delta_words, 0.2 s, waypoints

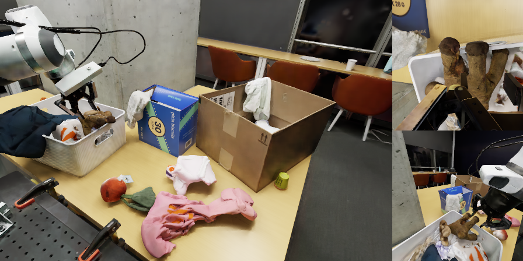R -363 382 707, 19 94 27, -53 33 -78, 50. Camera 612, 4 52 85, 100 -7 0

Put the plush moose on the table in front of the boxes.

R right 7 down 26 away 10 tipaway 0 close 1
